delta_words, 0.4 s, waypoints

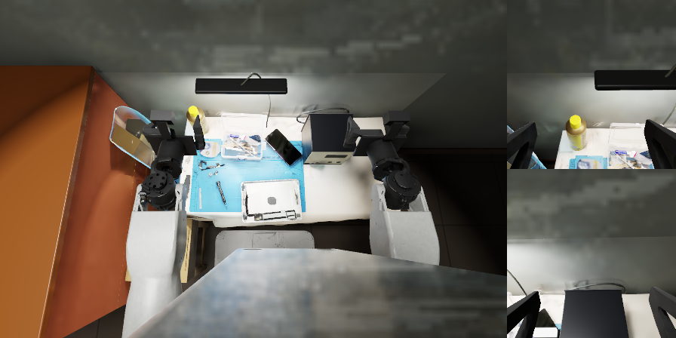R 295 589 284, -1 36 93, 100 1 1, 89. L -187 585 286, 1 35 94, 100 1 -1, 89. Base. Head 0 75. Camera 1029, 0 97 26, 100 0 0

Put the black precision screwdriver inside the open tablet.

R up 7 L up 7 close 1
